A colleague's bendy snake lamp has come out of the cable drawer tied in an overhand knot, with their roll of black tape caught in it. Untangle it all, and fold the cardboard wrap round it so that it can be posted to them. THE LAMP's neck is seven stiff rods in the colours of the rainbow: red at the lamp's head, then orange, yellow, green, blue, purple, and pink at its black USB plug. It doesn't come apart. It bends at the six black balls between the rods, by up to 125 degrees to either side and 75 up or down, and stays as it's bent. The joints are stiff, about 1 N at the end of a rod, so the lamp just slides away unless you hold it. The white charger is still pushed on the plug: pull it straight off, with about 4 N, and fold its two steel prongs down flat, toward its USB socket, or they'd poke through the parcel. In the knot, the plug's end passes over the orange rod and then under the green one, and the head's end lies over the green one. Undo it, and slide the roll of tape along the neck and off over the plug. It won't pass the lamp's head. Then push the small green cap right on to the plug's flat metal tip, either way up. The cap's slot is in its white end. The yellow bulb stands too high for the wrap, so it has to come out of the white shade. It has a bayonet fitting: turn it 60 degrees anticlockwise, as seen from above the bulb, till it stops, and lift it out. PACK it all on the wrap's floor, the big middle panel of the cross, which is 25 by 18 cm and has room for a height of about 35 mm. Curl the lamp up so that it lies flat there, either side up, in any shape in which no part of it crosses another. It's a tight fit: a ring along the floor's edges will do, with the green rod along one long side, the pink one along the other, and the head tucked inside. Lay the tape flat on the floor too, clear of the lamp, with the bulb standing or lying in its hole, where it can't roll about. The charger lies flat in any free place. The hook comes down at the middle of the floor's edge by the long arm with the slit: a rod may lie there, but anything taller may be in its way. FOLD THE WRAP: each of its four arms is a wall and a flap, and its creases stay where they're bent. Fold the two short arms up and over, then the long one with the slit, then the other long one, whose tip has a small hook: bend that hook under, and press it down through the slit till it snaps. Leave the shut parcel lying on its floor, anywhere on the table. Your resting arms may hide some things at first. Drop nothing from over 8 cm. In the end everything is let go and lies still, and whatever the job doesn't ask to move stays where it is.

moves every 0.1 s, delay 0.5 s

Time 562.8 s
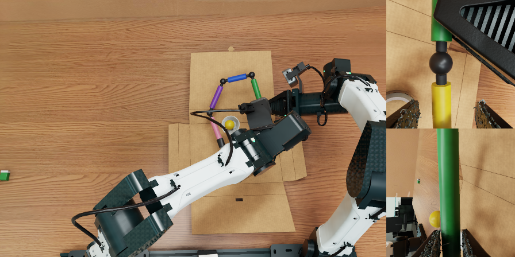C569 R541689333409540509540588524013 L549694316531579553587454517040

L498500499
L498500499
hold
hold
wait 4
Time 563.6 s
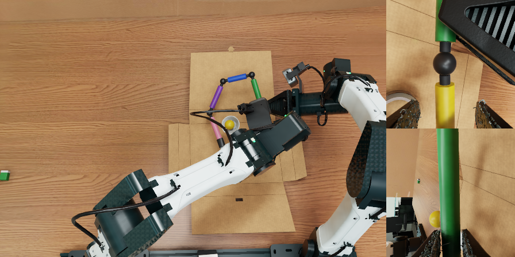C569 R541689333409540509541588524013 L549695316530579554587454517040

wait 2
L500500499500500501460
L500500499500500501460
L500499500500500500484
L500499500500500500488
L501499500500500500488
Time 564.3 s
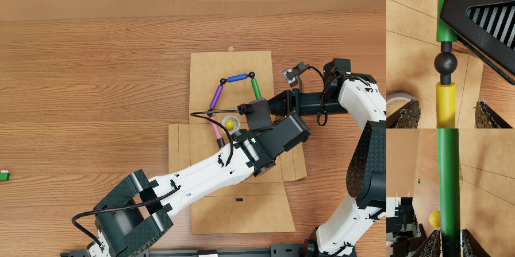C569 R541689333409540509541588524013 L549695315530579554587455518040

L501499500500500500488
hold
hold
hold
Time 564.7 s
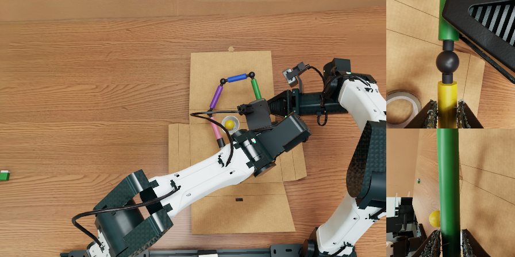C569 R541689333409540509540588524013 L549695315530579554588455518013

hold
R500500500500500500521
R500500500500500500521
R500500500500500500516
L502498502
L502498502
L502498502
R499501497 L502498502
R499502495500499500500 L502498502
R505500495 L502498502
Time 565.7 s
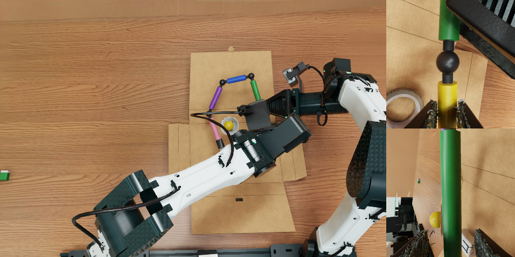C569 R541689333409540509540588524033 L548695315529580553588456518013

R510498494499499500500 L502498502
R517495497 L501498502
R520493500504498500500 L501499502
R527490500506498499500
R533488500507498498500
R538494496507500491500 L494502497
R541504491505501484500 L488503493498500501490
R540507488502502477500 L483505493498503504490
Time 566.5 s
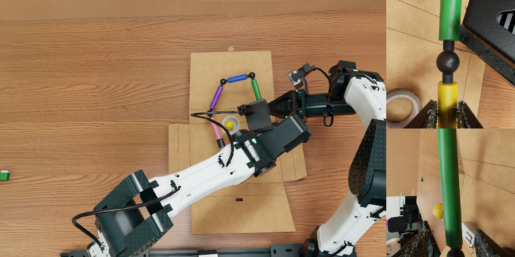C569 R545687331408539507539590518033 L549695315529579553588455518013

R540502487502503473500 L480505493498505506490
R539498487502504470500 L479500492499511508490
R540499486500506470500 L479498490499515509490
R540503484497507471500 L478497490499518511490
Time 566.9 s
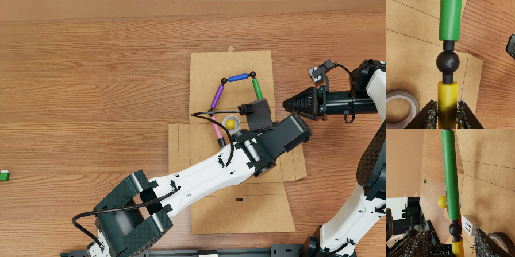C569 R556683331409539510540590518033 L549694315530579554587454518013

R541507482495508471500 L477498491500519512490
R541508481494508471500 L479499490500521512490
R541509479493509471500 L480499490500521511490
R540509479494509473500 L481499491500522511490
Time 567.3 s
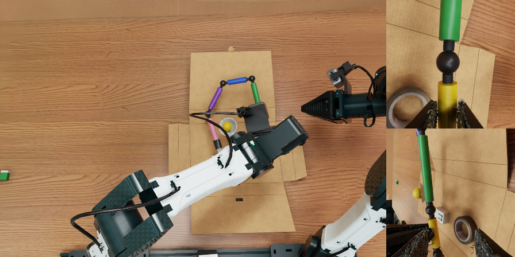C569 R568684329420558516560577519033 L546697313528581551591460513013

R540508479494509473500 L481499491500522511490
R531507482494508479500 L481499491500522510490
R522506485495506484500 L481499490500522510490
R512505488496504490500 L481499490500523510490
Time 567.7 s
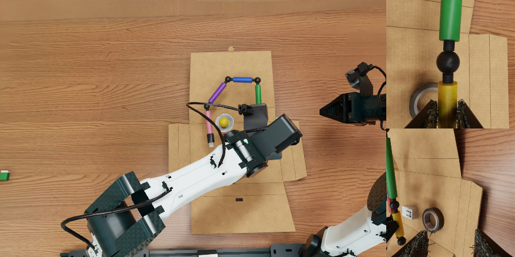C569 R579685327440577522580558514033 L542697311528585546595470497013

R507503489497503493500 L481499490500523509490
R504501491498502495500 L480499490500523508490
R503500492499502496500 L479500489499523508490
R503500492499502496500 L478500488499523508490
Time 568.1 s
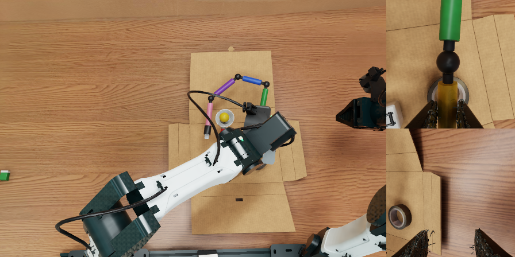C569 R589687324460589523592540507033 L538698309527587540595481477013

R503500492499502496500 L478500488499524507490
R503500493499502496500 L478500487499524507490
R502500493499502496500 L478500487498524506490
R502500493499502496500 L479500486498524505490
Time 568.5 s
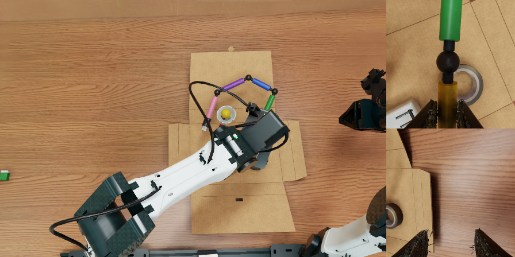C569 R591688323464591522593536505033 L534699308527590535590490457013

R502500493499502496500 L478500486498524504490
R502500493499502497500 L478500485498524504490
R502500493499502497500 L479500485498525503490
R502499493499502497500 L480500485498525503490
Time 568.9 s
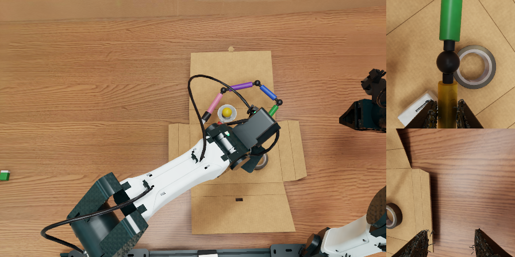C569 R591688323464591522593536505033 L528699306526592528579496439013

R502499493499502497500 L479500484498525502490
R501499493499502497500 L479500484498525501490
R501499493499502497500 L480500484497525501490
R501499493499502497500 L480500483497525500490
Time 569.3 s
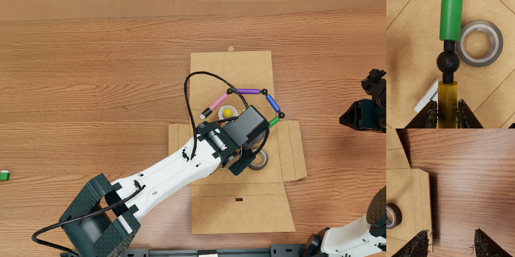C569 R592688323464591522593536505033 L523700304526594522564501423013

R502499493499502497500 L481501483497525499490
R502500493499502497500 L481501482497525498490
R501500494499501497500 L481500482497526497490
R501501494499501497500 L482502482497525497490
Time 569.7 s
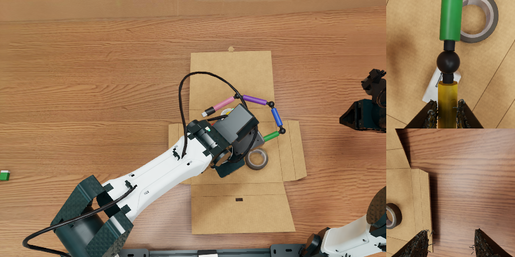C569 R592688323464591522593536505033 L517701303526595515545502410013

R501501495 L483504482497523497490
R501500495 L488503484497517497490
R501500496 L492505485496511497490
R501500496 L495505488496506496490
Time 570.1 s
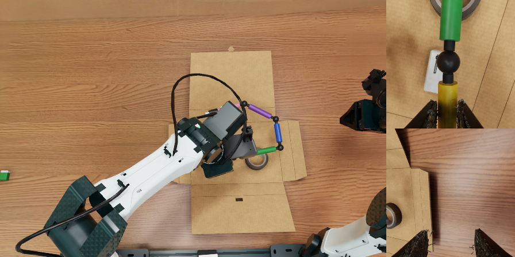C569 R592688323465591522594535504033 L512702301526596508523502403013

R501500496 L495507489496504497490
R501500496 L495508490496502497490
R501500496 L496509490496501497490
R501500497 L495511490495501497490
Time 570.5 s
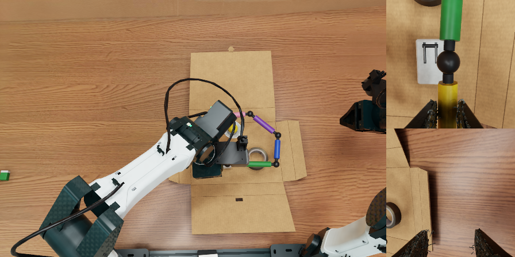C569 R592688323465591521594535504033 L508704300527596502504501400013

R500500498 L495510490495501498490
R500501499 L495507490495500498490
L495506490495500498490
L495506491495500498490
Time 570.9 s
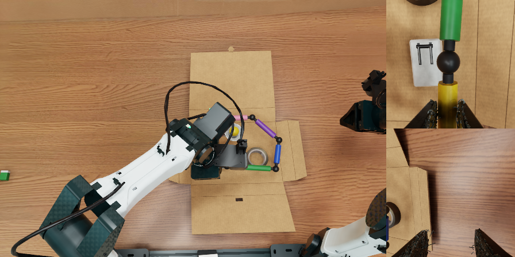C569 R592688322466592522594534504033 L508705300527596502500502400013

L495505491495500498490
L496505491495500498490
L495505490495500498490
L495505491495500498490
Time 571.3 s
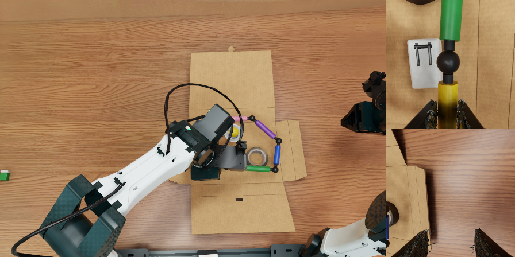C569 R592688322468592521594533503033 L508707300528596502499502400013

L495505490495500498490
L496505491495500498490
L496505491495500498490
L496505491495500498490
L496505491495500498490
L496505491495500498490
L496503492495500498490
L498500495497500498490
L500499497
L500499497
L499499498
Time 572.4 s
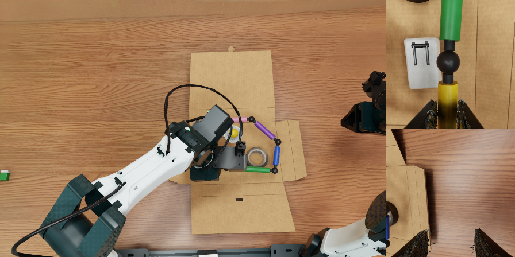C569 R592688322468592521595533503033 L508708299528596501500501400013

L499499498
L499498498
L499498498
L499498498
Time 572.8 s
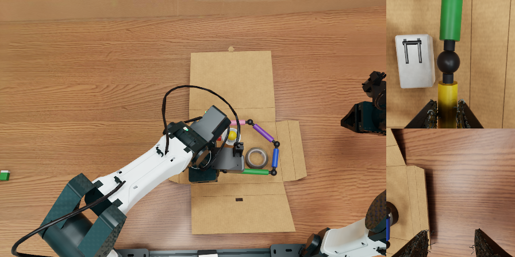C569 R592688322468592521595532503033 L507708298529596498500498400013

L499498498
L499498498
L499498499
L500498499
L500497500
L500497500
L504501497
L507505495500499499490
L508508495
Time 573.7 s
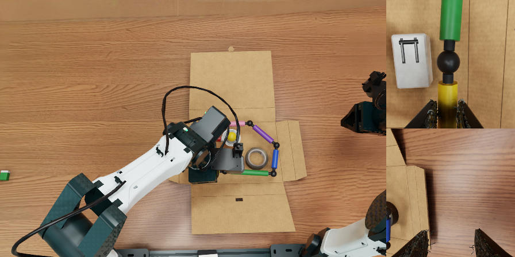C569 R592688322468592521595532503033 L507709297529596497500497400013

L508510495500498499490
L507512494
L505513494499498500490
L504514495
L503515495
L503516495
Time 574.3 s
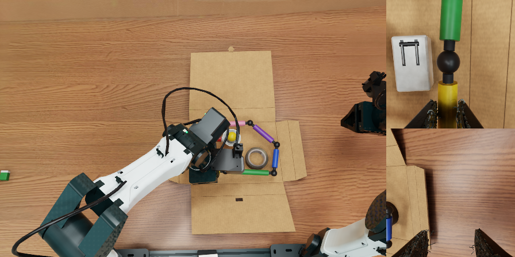C569 R592688322468592521595532503033 L508710298530595499501498400013

L502518494498500502490
L502518494497500502490
L502517494497500502490
L502515495498500502490
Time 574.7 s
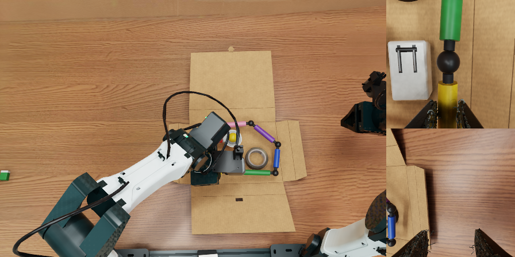C569 R592688322468592521595532503033 L509713297532595501502500400013

L502512495
L501509496
L502508496
L502508496
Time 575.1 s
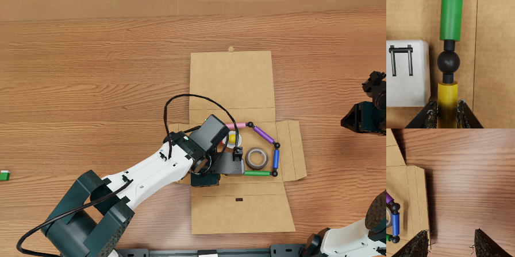C569 R592688322468592521595532503033 L509716297533595501502500400013

L500509498
L499510501
L498510501
L500509500
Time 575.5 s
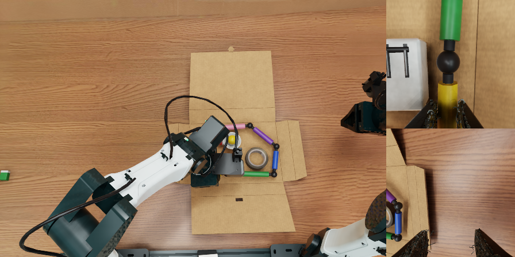C569 R592688322468592521595532503033 L509717297533595501502500400013

L500507500
L500507500
L500507500
L500507500
L500507500
L500507500
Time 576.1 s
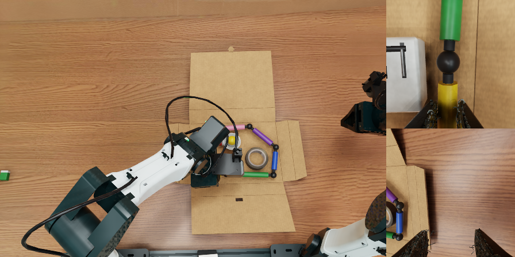C569 R592688322468592521595532503033 L509718297532595500502499400013

L500507500
L500505500
L500502501
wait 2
L501501501500500501514
L501501500500500501514
L501501501500499500511
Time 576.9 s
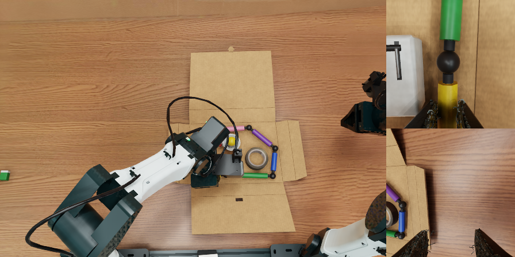C569 R592688322468592521595532503033 L509719297531595499502498400013

hold
hold
hold
L505493505501499500500
L510486511503500498500
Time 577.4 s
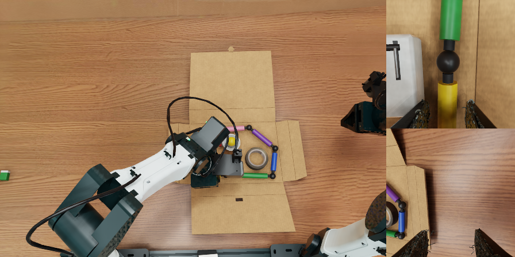C569 R592688322468592521595532503033 L509720297531595499502498400025

L508480511503500498500
L503477508
L497475504
L496470505
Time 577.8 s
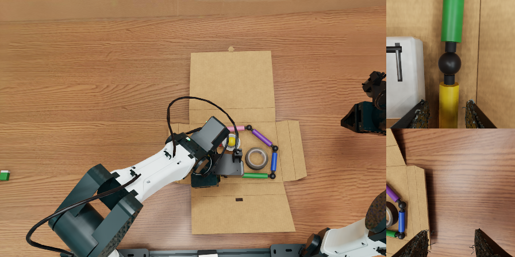C569 R592688322468592521595532503033 L509719297531595499502499400025

L487466500502498499500
L477467494500496500500
L481474495500497500500
L475482499502494500500
